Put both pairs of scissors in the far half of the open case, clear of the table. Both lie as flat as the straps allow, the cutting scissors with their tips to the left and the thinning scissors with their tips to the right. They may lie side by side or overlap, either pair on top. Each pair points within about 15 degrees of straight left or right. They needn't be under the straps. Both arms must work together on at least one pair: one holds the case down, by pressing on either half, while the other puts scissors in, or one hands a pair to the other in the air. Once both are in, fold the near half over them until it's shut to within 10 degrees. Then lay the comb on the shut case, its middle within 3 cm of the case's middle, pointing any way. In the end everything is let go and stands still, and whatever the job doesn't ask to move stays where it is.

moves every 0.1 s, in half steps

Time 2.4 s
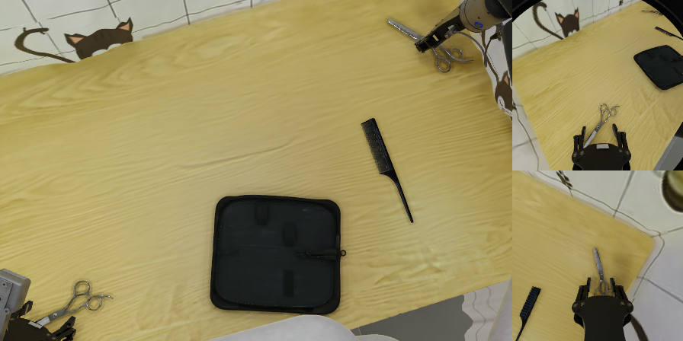C574 R577760387480596522574500567046e598694292 L419759262519585549593501464066e429690152

L503508497
Re507490504
Re507490504
R508498502
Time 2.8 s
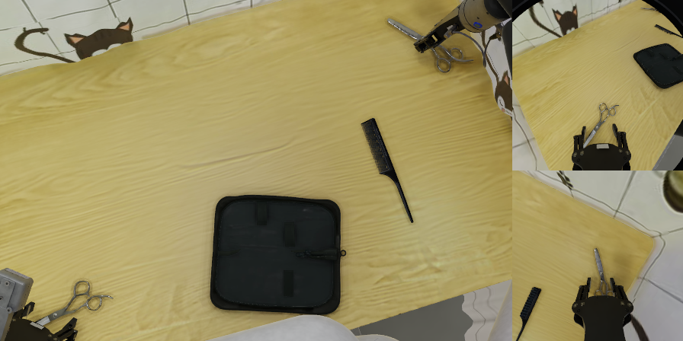C574 R577760387480596522574500567046e599693293 L419760262519585548593500463066e428690152

R504498501
hold
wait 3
L500506502
L501510506
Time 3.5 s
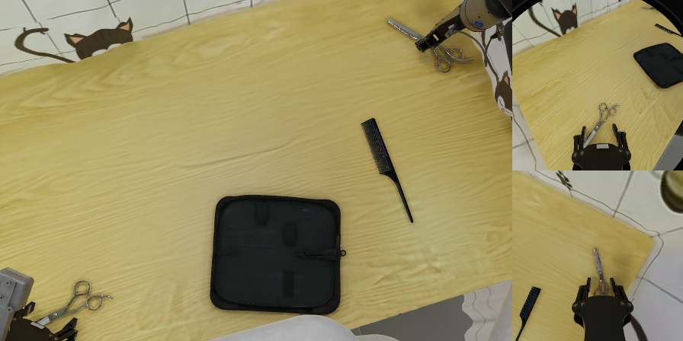C574 R577760387481596522574500567046e599693293 L419760262519586548593500463066e428691153

L501510506
L501510506
L501514504
L501512504
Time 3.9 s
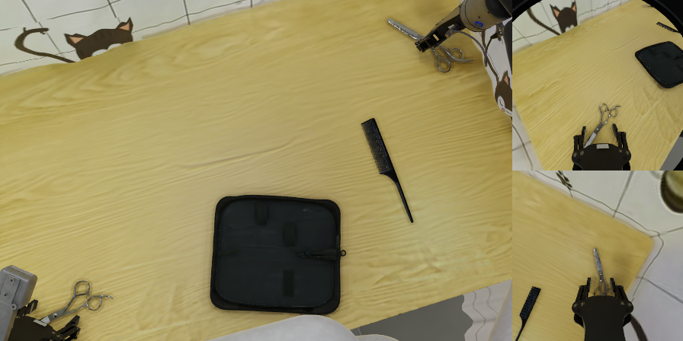C574 R577760387481596522574500567046e599693293 L419763263519586548593500463066e428692154

L501512504498500500500
L501512504
L499512504
L500512502
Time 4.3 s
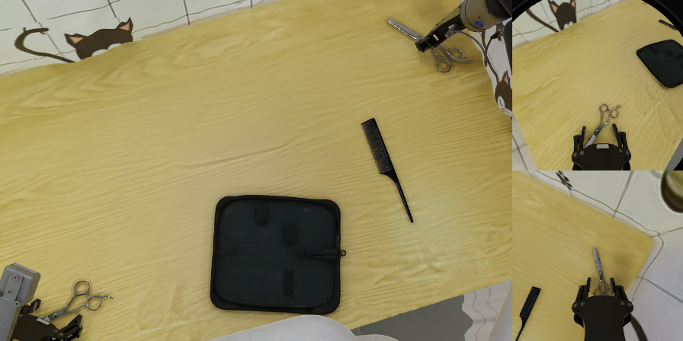C574 R577760387481596522574500567046e599693293 L419765264519586547593499463066e427693155

L500512502
L501512502
L500510502
L500508502
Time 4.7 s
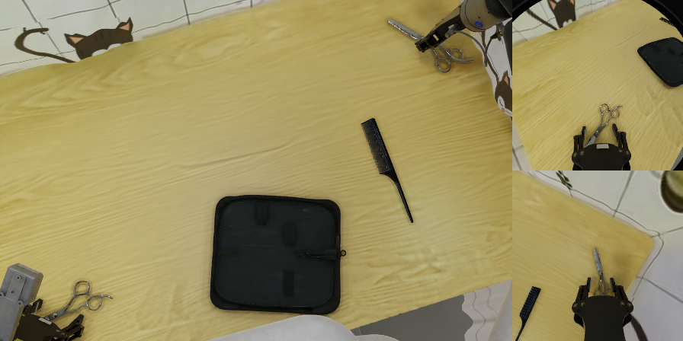C574 R577760387481596522574500567046e599693293 L419768264519586547593499463066e427693155

L500508500
L502508500
L500508500
L500508500
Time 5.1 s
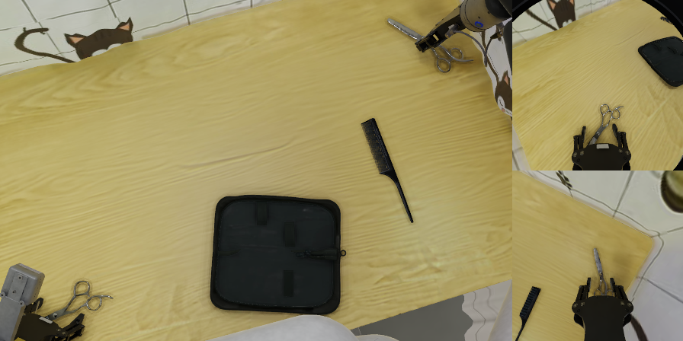C574 R577760387481596522574500567046e599693293 L419768264519586548593500463066e427694155

L500500500
L500500500500500500500
hold
hold
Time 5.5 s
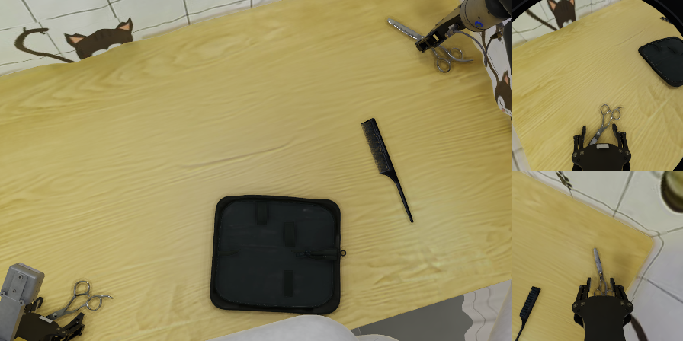C574 R577760387481596522574500567046e599693293 L419768265519586548593500463066e427694156

L500504500500500500487
L500506500500500500487
L500506498500500500478
L499508496498500500484
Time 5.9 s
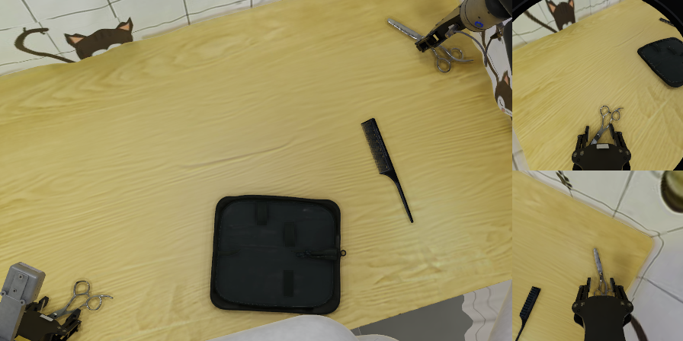C574 R577760387481596522574500567046e599693293 L420768265519585549593501462047e427694156

L497510493498498500477
L497510493498498500484
L497512493498498500478
L499508494498498500485
